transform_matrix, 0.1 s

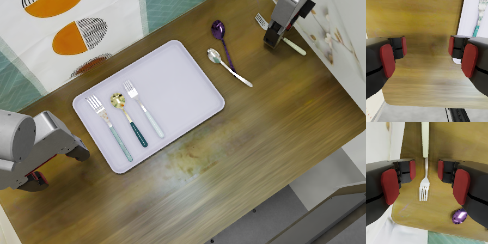R 501 -418 20, 0 1 -100, -27 96 1, 61. L 493 318 108, 0 0 -100, 0 -100 0, 106. Camera 222 128 1032, 20 -14 -97, -56 -83 0
right matrix: -0.962 -0.275 0.000 0.501 -0.275 0.962 0.010 -0.418 -0.002 0.009 -1.000 0.020; gripper: 0.061
left matrix: 1.000 -0.004 0.004 0.493 -0.004 -1.000 0.002 0.318 0.004 -0.002 -1.000 0.108; gripper: 0.106

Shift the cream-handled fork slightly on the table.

right matrix: -0.962 -0.274 0.002 0.501 -0.274 0.962 0.010 -0.418 -0.004 0.009 -1.000 0.018; gripper: 0.060
left matrix: 1.000 -0.003 0.004 0.493 -0.003 -1.000 0.002 0.319 0.004 -0.002 -1.000 0.108
